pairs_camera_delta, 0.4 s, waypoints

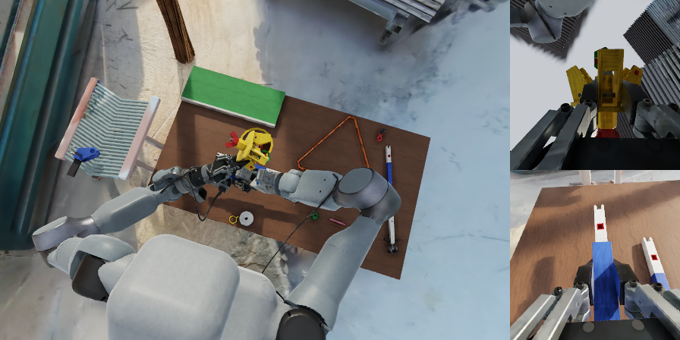R -101 25 1365, -76 -9 64, 29 -93 21, 21. L -24 -32 1075, 86 -29 -41, 10 -70 71, 22. Camera 1541, 0 -24 -97

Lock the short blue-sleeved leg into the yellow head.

R: position x=+125 y=-50 z=-88 rotation rx=+5.4 ry=-13.1 rz=+1.1 grip=-21 | L: position x=+0 y=+0 z=+0 grip=-22
